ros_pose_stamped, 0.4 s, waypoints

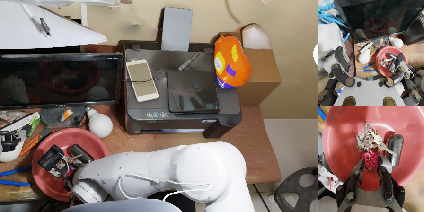R 395 97 56, 34 33 -88, 77 -64 6, 34. L 461 244 305, 82 -12 -56, -15 -99 -1, 121. Camera 144 5 1037, 44 -18 -88, -8 -98 16
right_pose: {position: {x: 0.3945, y: 0.0967, z: 0.0559}, orientation: {x: -0.876, y: -0.417, z: -0.230, w: 0.078}}
right_gripper: {position: 0.0345}
left_pose: {position: {x: 0.4612, y: 0.2440, z: 0.3054}, orientation: {x: 0.881, y: -0.069, z: 0.466, w: 0.032}}
left_gripper: {position: 0.1206}

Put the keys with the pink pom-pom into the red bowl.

right_pose: {position: {x: 0.3927, y: 0.0985, z: 0.0565}, orientation: {x: -0.876, y: -0.417, z: -0.229, w: 0.081}}
right_gripper: {position: 0.0004}
